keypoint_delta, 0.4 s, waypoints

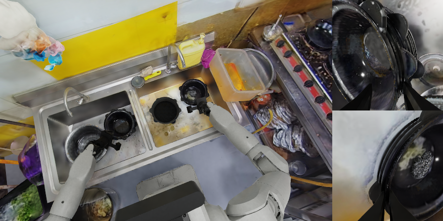R 224 1202 428, -11 89 44, -27 -45 85, 6. L -351 1166 205, 22 82 53, -34 57 -74, 41. Camera 1312, 0 95 30, 100 0 0

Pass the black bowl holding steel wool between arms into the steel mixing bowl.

R499506508498495507501501497 L506432500483512456484538460
